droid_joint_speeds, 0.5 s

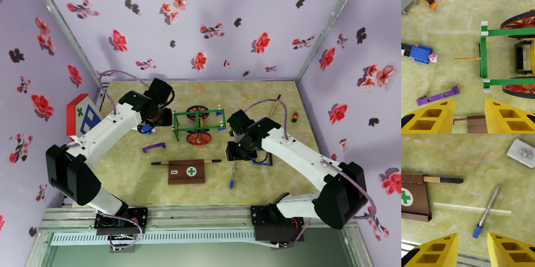R joints 36 79 60 -63 -7 30, 202 -143 127, 6 19 -98, 8 -98 -18, 28. L joints -31 92 84 -58 -10 -28, 341 140 192, 42 -5 -91, -1 -100 5, 29. Camera -106 -5 847, 50 -1 -86, -1 -100 0

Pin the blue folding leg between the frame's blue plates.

[0.09, 0.10, -0.13, 0.09, 0.01, 0.31, 0.69, 0.16, -0.11, -0.10, -0.04, 0.07, 0.20, 0.69]
